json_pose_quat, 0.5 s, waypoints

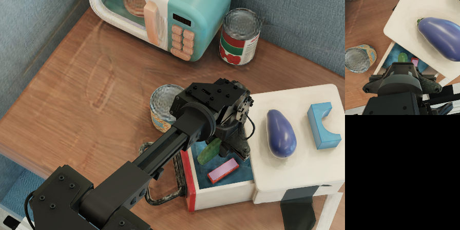R 307 -16 91, 3 1 -100, -25 -97 -1, 18. Camera 4 -131 853, 36 23 -90, 54 -84 0
{"arm": {"position": [0.307, -0.016, 0.091], "rotation": [0.005, -0.992, 0.126, -0.013], "gripper": 0.018}}

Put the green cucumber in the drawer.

{"arm": {"position": [0.306, -0.016, 0.071], "rotation": [0.004, -0.992, 0.125, 0.002], "gripper": 0.000}}
